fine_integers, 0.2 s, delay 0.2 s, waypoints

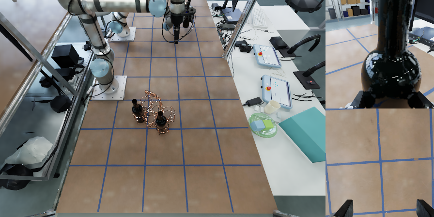R 520 -234 339, 4 -2 -100, -6 -100 2, 88. L 675 454 140, 44 78 -44, 87 -49 0, 68. Camera 441 -1060 896, -1 49 -87, 100 0 -1
52039,-23375,33920,31159,-902,666,8779,67499,45373,13964,-19752,-11493,-12364,6833

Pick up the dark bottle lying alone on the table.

52040,-23374,33924,31159,-901,667,8779,67473,45358,14258,-19677,-11427,-12443,2764
